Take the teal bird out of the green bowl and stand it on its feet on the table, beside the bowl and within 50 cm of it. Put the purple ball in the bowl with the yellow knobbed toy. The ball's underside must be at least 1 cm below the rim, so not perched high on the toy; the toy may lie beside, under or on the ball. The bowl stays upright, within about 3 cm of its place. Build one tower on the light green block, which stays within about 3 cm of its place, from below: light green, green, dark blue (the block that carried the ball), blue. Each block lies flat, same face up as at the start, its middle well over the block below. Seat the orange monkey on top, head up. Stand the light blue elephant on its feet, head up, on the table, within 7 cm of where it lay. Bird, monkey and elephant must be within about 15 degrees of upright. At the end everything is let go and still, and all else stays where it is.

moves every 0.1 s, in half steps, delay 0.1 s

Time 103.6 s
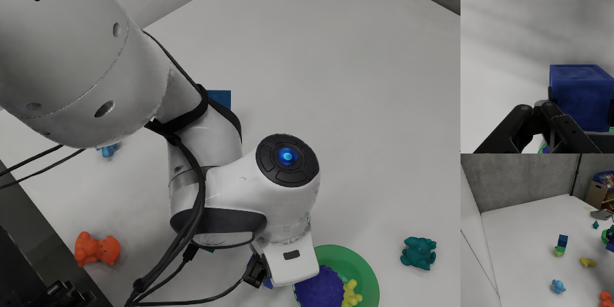C558 R517685309501600499548501588048e444532291

R464420588503478501490
R472436579500480500490
R485460551500488500490
R491462556500488500490
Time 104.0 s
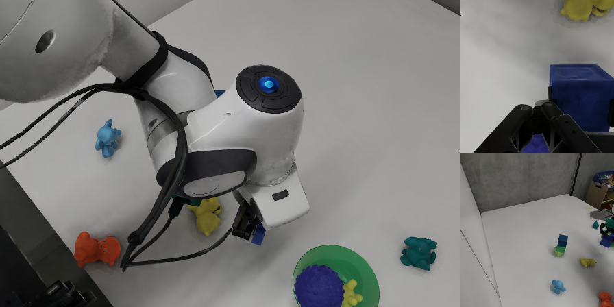C558 R510671325500600500535500594048e435524288

R494462565500488500490
R494456582500484500490
R497462568502488499490
R495464573502488499490
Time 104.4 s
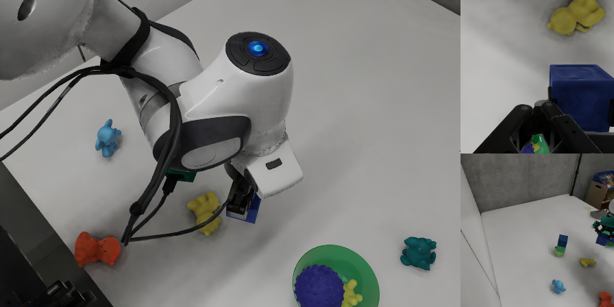C558 R507667333499600500528500596048e432523288

R494464576502488499490
R491462587500486500490
R494468571499490498490
R494472578499488498490
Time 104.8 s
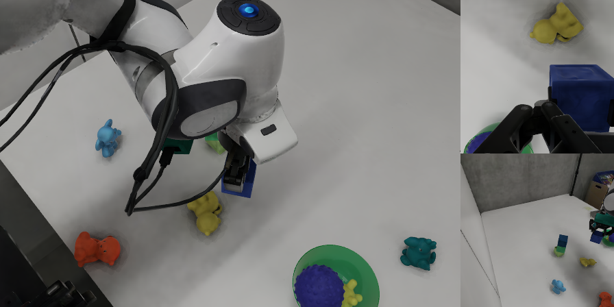C558 R505662343499600501522500598048e430523289

R494476582500488500490
R491474594500486500490
R498482577499490498490
R497488581499488498490
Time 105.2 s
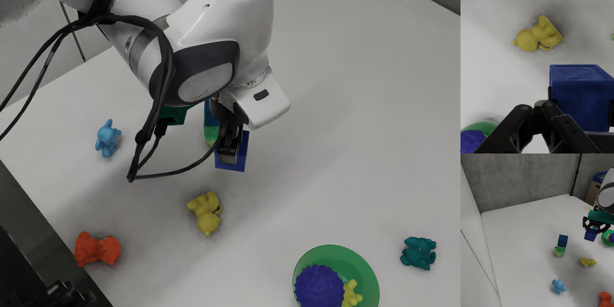C558 R501658353499600501516499599048e428523291

R497492587499486498490
R495492599499482498490
R501496580497486499490
R499498585497486499490
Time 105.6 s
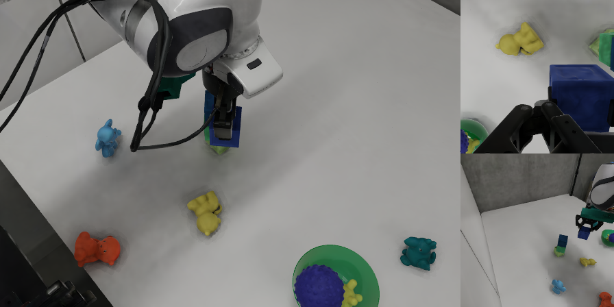C558 R499655364499600502509498600048e427525293

R498500589497488499490
R496498602499488498490
R501502584499492498490
R500512582499494498490
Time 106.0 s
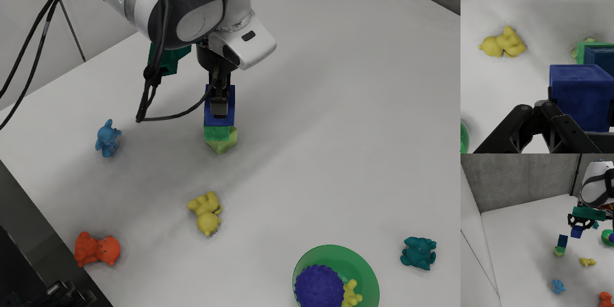C558 R496653375499600502503498600048e427528297

R502520575
R501522573
R502524569
R504520556
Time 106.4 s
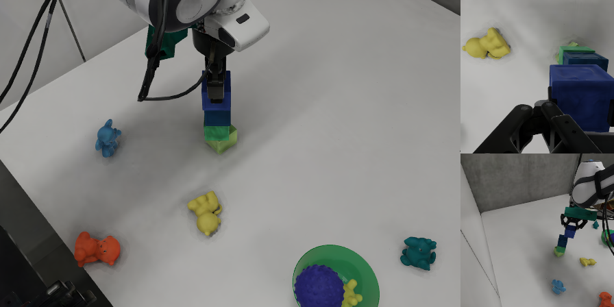C558 R494654383499600502501498600048e427532301

R506524542
R508528529
R508530523
R507528521
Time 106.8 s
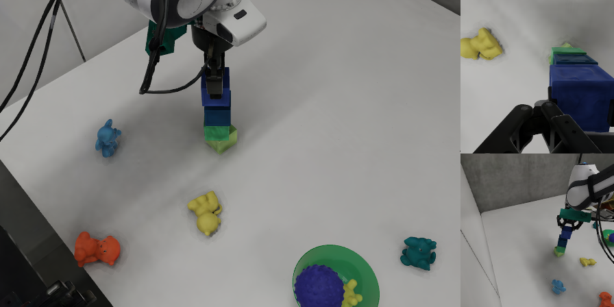C558 R494656387500600501500499600048e427535304

R508526523
R508526523
R508528525
R508524525
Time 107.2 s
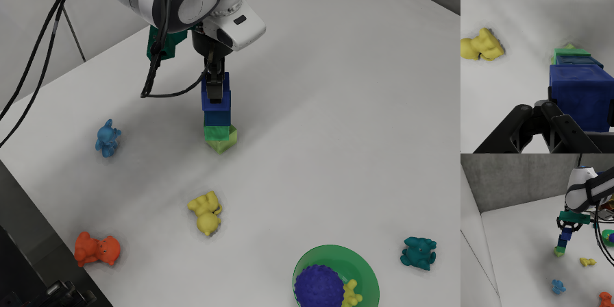C558 R494659386499600499500501600048e427537305

R509520527
R509514527
R509512528506502500490
R509510528506502500490
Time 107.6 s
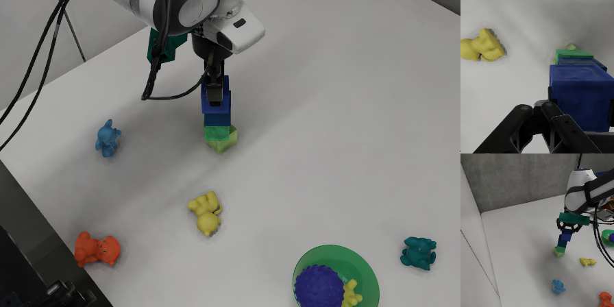C558 R494661386499600498500502600048e428537305

R509510527506502500490
R508510523
R507510515
R505506509
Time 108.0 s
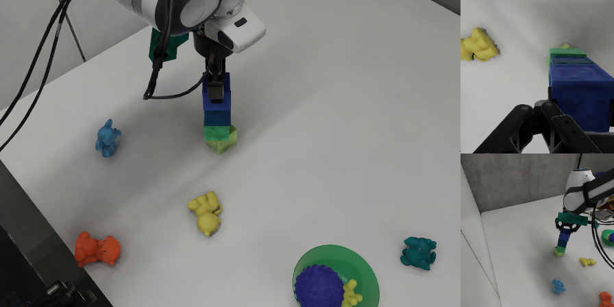C558 R494662389500600501500499600048e429539306

R503502503
hold
hold
hold
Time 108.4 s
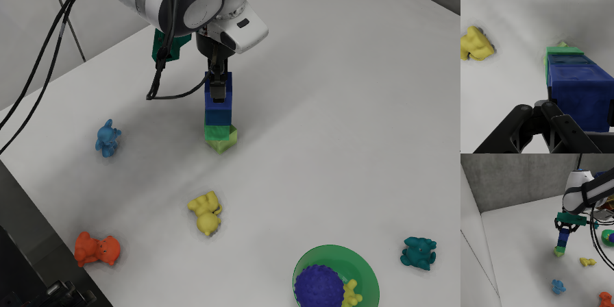C558 R495662389499600501501499600048e429540306

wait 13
R497500499500500500529
R497500499500500500529
R497500499500500500529
R497500499500500500521
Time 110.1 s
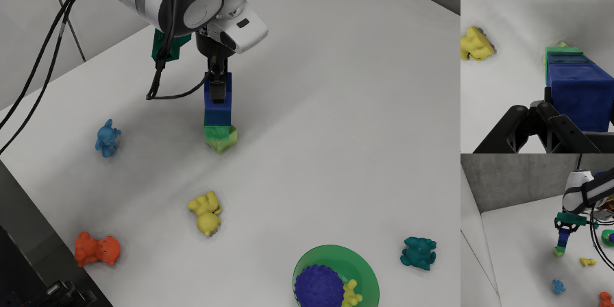C558 R495662389499600501501499600059e429540307

R497500499500500500513
hold
hold
hold
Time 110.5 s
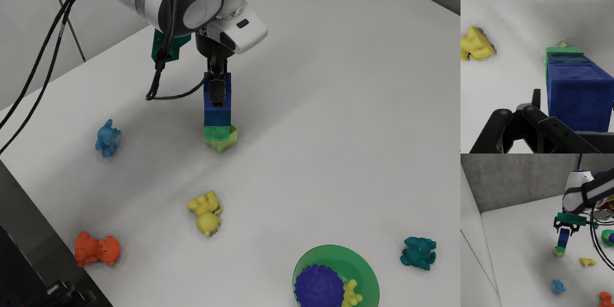C558 R495662389499600501501499600076e429539306

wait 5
R501482497
R501466497
R499436496
R497408492
R479408463495498510500
R464418436492496520500
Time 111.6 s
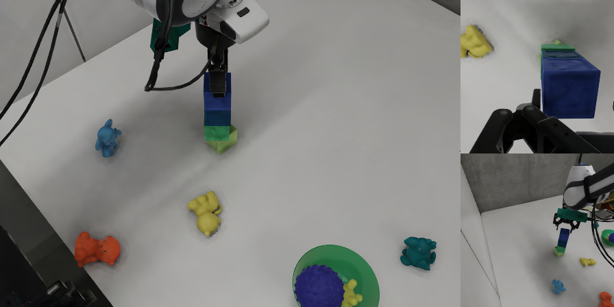C558 R495655391499600504501496600076e429537304

R458438419491494522500
R453464408490490527509
R449484403491490530509
R444496403494490532507
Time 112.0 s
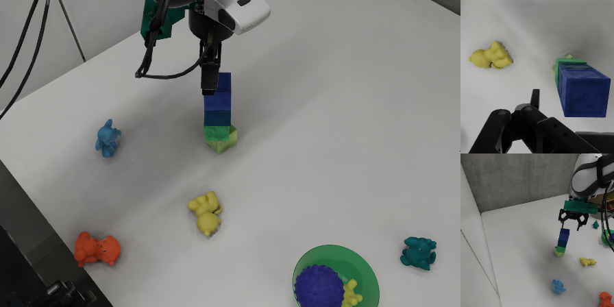C558 R490647382490599500499500600082e428530298

R442512408494490534500
R441520410496490533500
R441526416496490533500
R444534422498490532500
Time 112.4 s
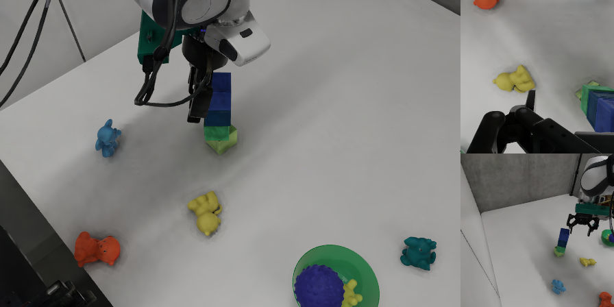C558 R484650370477597496496503600085e429526294

R448538425497490530500
R451540428497492530500
R454544431497492528500
R457550434499492528500
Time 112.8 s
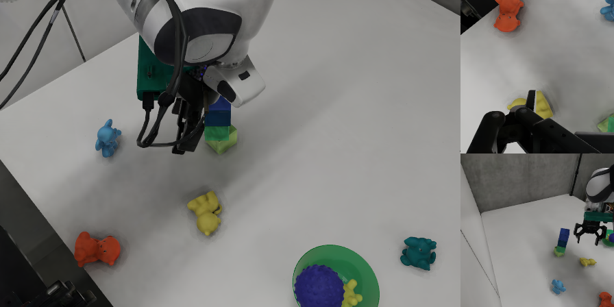C558 R475658358462592493491504600085e431526293

R460556437498492526500
R461562439496492527500
R461566441496492527500
R465566444496492527500
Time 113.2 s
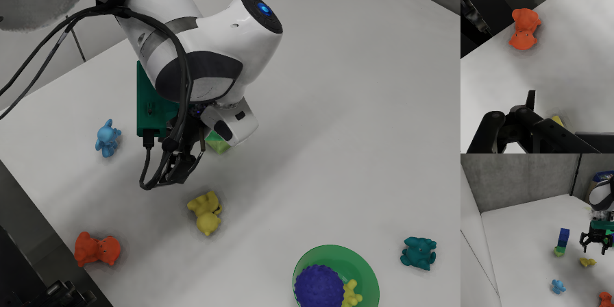C558 R469665349453588490488505599085e434527293

R465568444498494526500
R467568444499494528500
R467566446499494528500
R467566446499494528500
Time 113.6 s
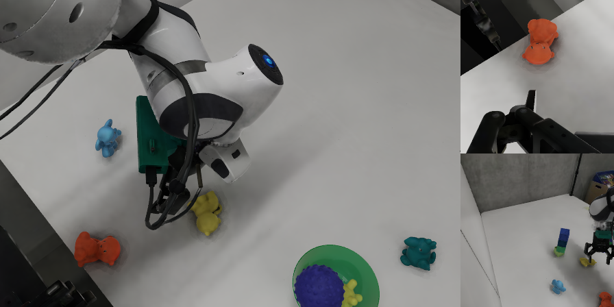C558 R463676338443581487484505599085e438533296

R469560451498494526500
R472554459497494524500
R477544468498494520500
R485530482499496515500
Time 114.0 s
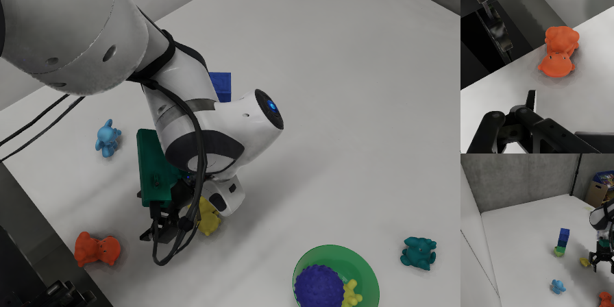C558 R458686329435574484481505598085e443538299

R489522491500498513500
R489518499501498510500
R490516501503500509500
R490516501503500508500
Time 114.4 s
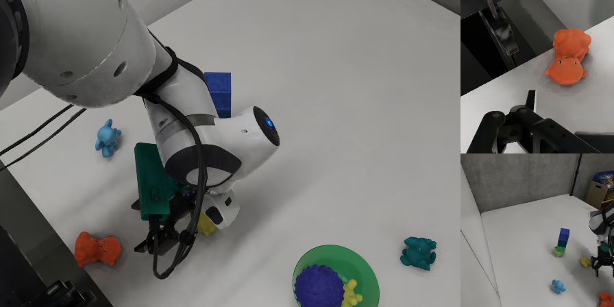C558 R455690326433572482480505598085e445541300

R492516501503500508500
R493516498502500506500
R493516498
R493516498
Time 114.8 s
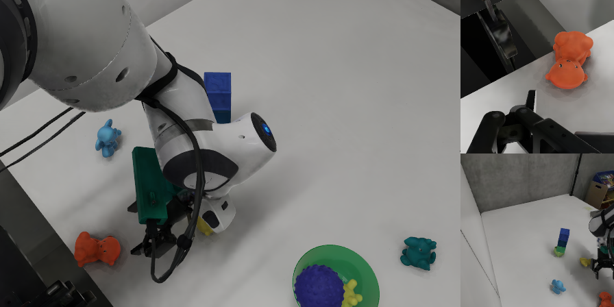C558 R453691326431570482480505598085e445543301

R496514501
R501512502
R503508503
R506508504
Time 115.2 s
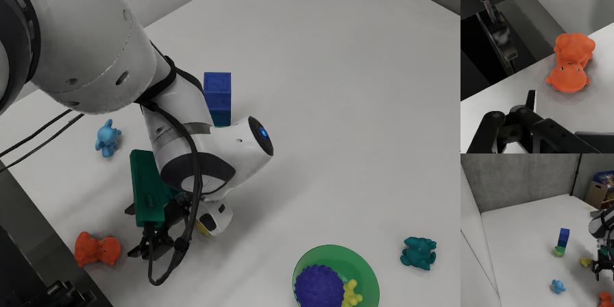C558 R451692325431570482480505598085e445543301

R506506504
R506506504
R505506503
R505504503
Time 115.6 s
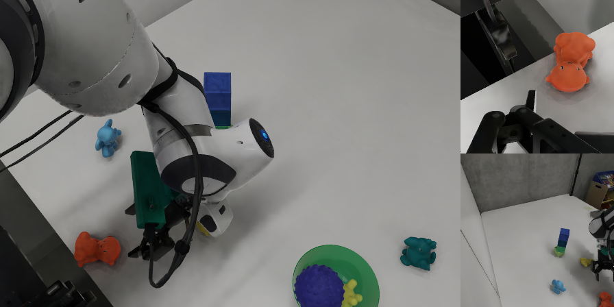C558 R451693325430570483480504598085e446544301

R504502505
R504502505
R502500506
hold
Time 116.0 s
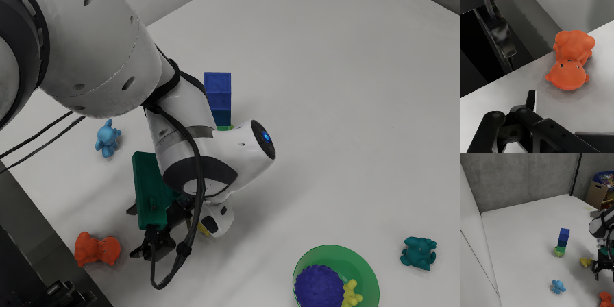C558 R452693326430570483480503598085e446544301

hold
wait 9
R492504496
R485510494
R470524491
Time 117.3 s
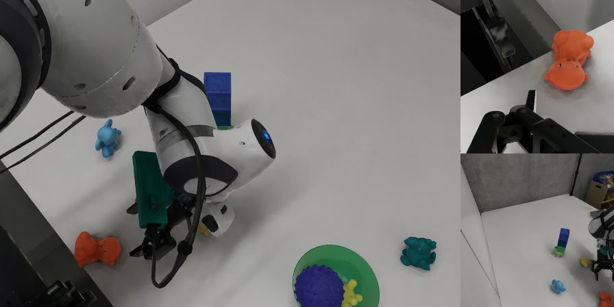C558 R452693326430570483480503598085e447545301

R456536489
R449544487
R451548487
R465538489
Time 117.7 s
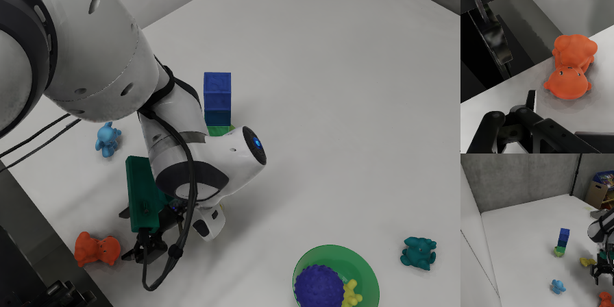C558 R448696325429568483480504598085e447546302

R471532489
R476528491
R478524491
R480524490
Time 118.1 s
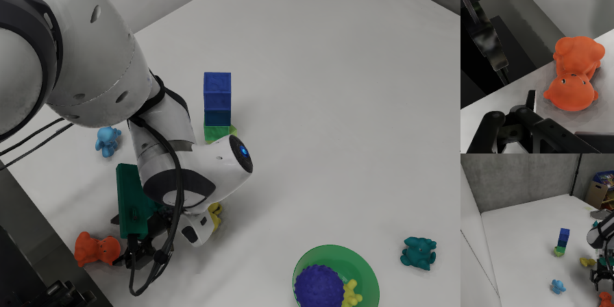C558 R442701324429568482480505598085e446549304

R485518492
R487518492
R487516494
R485518492
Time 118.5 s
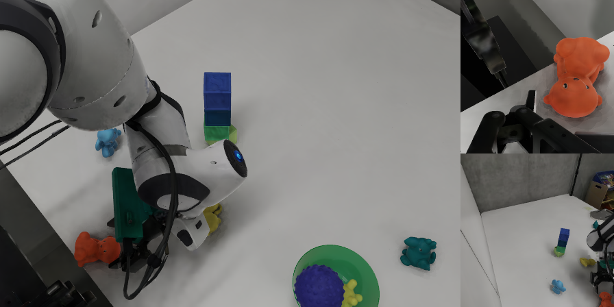C558 R440703323429568482480505598085e446550305

R482520491
R487518492
R491514492
R496510493
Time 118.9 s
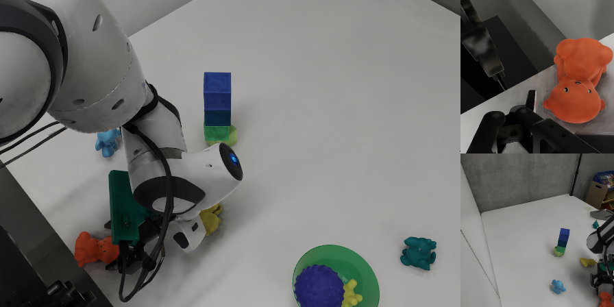C558 R438705323429568482480505598085e446551306

R496506495
R497506497
R496504495
R497500497
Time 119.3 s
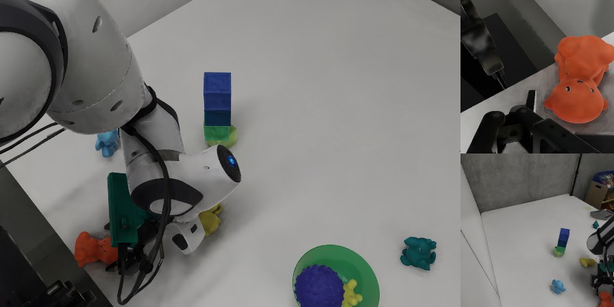C558 R438706323429569483480504598085e446551306

R497496499
R500494500
R501494502
R501492502
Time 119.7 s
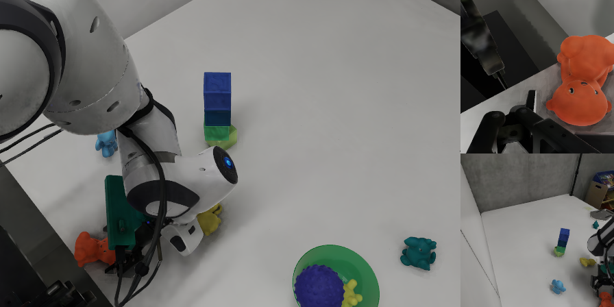C558 R438707322430570483479504598085e445551306

R501492502
R500494500
hold
hold
hold
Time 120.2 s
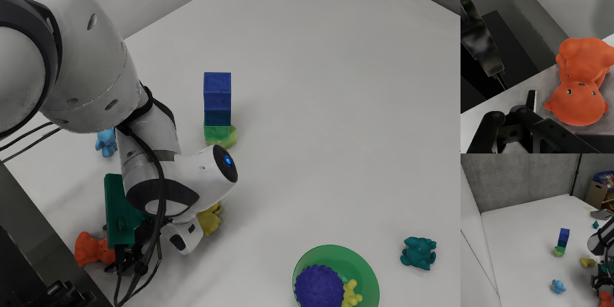C558 R438706323430570483480503598085e445550306

hold
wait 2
R502502499498500501460
R502502499498500501460
R502502499498500501460
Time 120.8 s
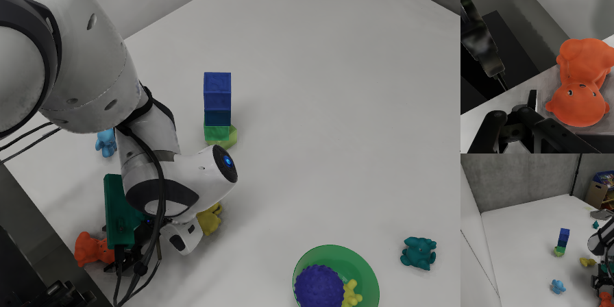C558 R438706322430570483480503598078e445550306

R502502499498500501460
R503502501498500501460
R500502500498500501460
R500502500498500501460
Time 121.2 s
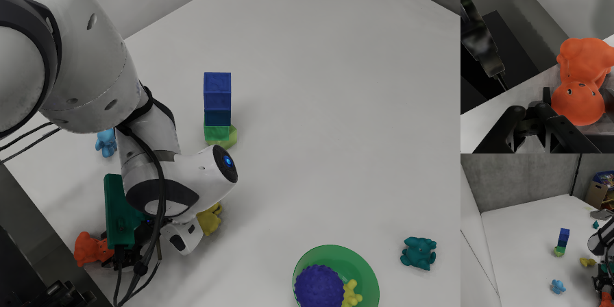C558 R438706322430570483480503598058e445550306

R500502500498500501460
hold
hold
hold
hold
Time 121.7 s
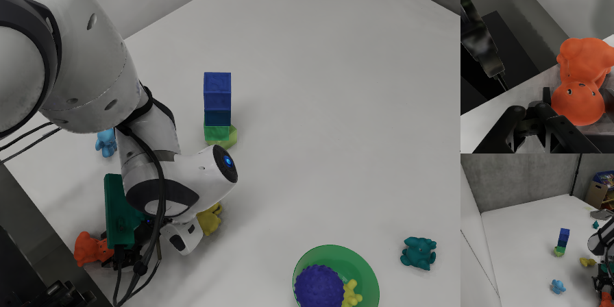C558 R438706322430570483480504598058e445550306

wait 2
R500488500
R500476500
R503448503
R506422506501498497490
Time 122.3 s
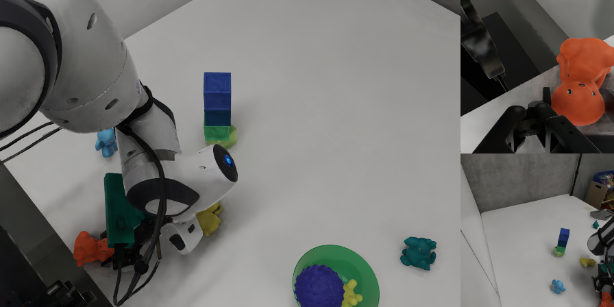C558 R437705322430569482480504598058e445549305

R526396527503496482490
R542380543506496466490
R550370555506494456490
R550368561508494447490
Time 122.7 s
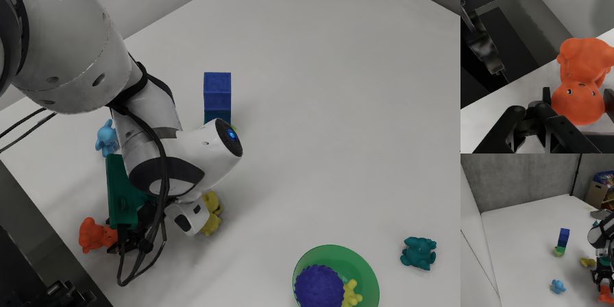C558 R442697326433572482479505598058e442543303

R550370561507492445490
R551372559506494443490
R552376556509494444490
R557380557509494444490
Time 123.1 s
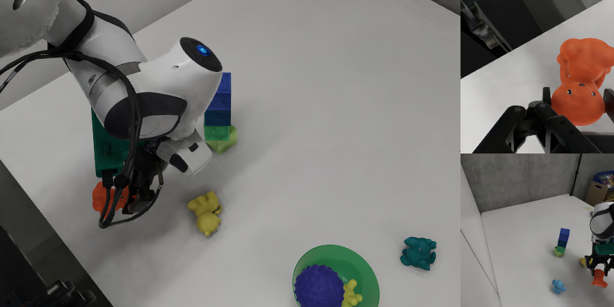C558 R453678340458589481476510597058e429528295

R557384557510494446490
R558388559510494448490
R556394561510494448490
R557398563510494448490
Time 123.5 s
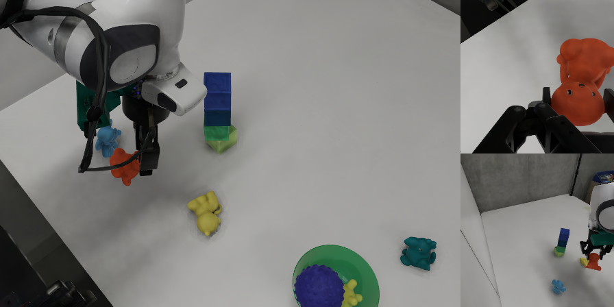C558 R462664349482597481476514596058e421520289

R557402570510492448490
R558406573511492450490
R559414577511492450490
R560422579511492450490
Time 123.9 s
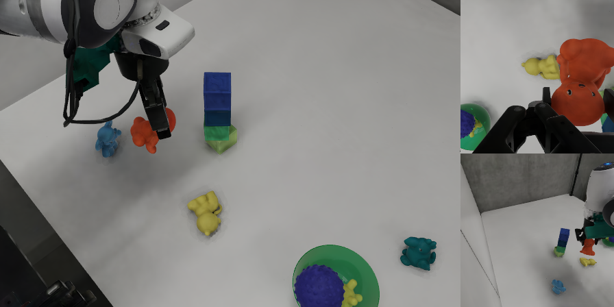C558 R473648360513598484478519596058e416516284

R558434578511490452490
R555444577510490453490
R541464560508492466490
R544476563505492465490
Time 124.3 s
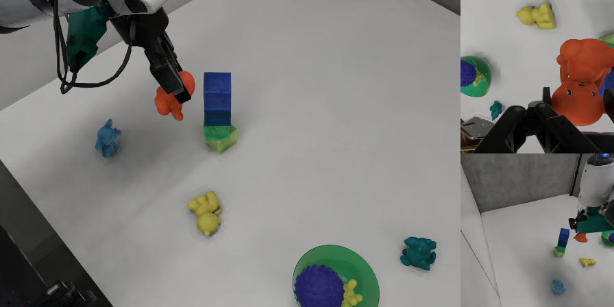C558 R481638369536593488479520596058e413516284

R551482571506490460490
R541488560504492467490
R540496563504492467490
R537500561504492469490
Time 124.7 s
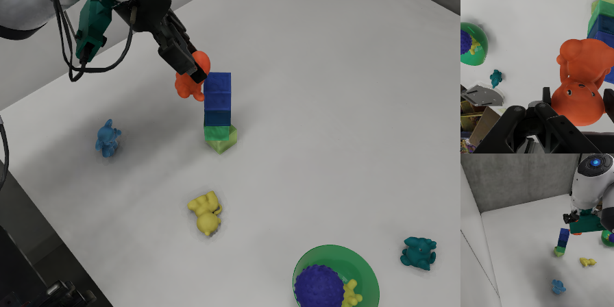C558 R489634377554584491481522596058e410519289

R539502561504490469490
R528504547503492478490
R523508543503492482490
R519510538501492485490
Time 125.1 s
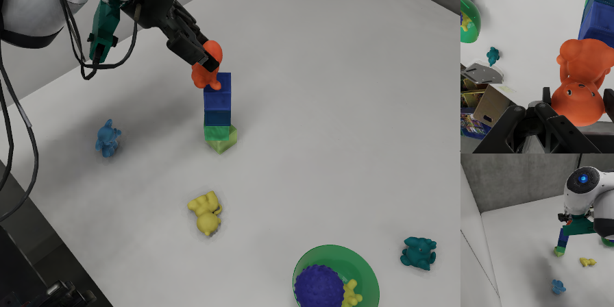C558 R494634383565575493483523596058e407524296

R516510537501492485490
R513512534502492487490
R510512530503492489490e493522523
R506514525502492493490e497518518
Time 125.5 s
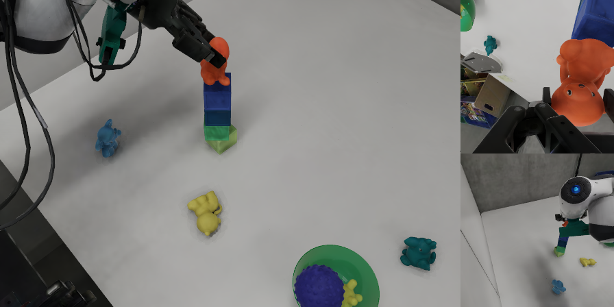C558 R497635387571570494484524596058e406527300

R502518518501494496490
R497520516500494500490
R496518514501494502490
R496514514501494502490
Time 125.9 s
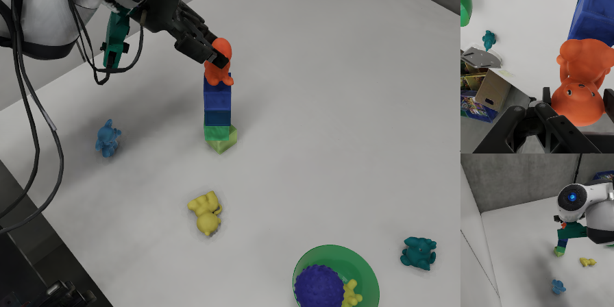C558 R498636388573568494485525596058e405529302

R496510512501494502490
R496508512501494504490
R494506513501494504490
R494506513501494504490
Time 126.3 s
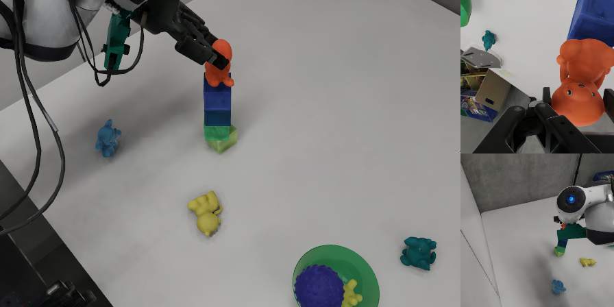C558 R498637388574568494485525596058e405530302

R494506508501494502490
R497506505
R498504501
hold
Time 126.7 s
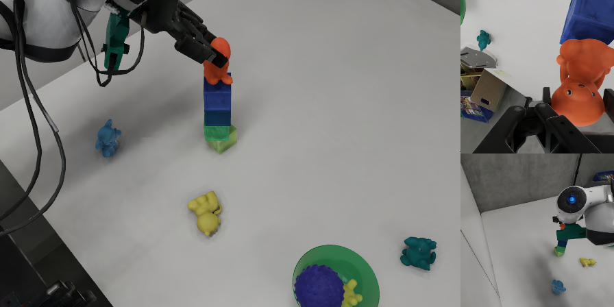C558 R497638390573568496483524596058e405530303

hold
hold
hold
hold
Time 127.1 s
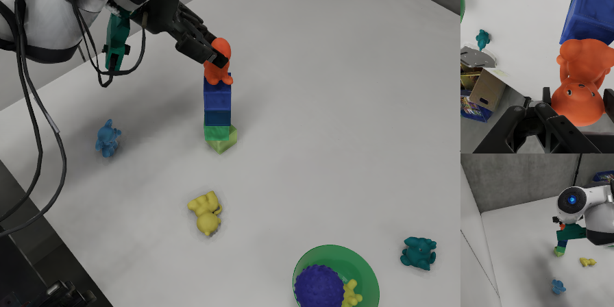C558 R498638390573568497482524595058e405530303

hold
R497504497
R497506497
R499512496
R499516496
R499518498
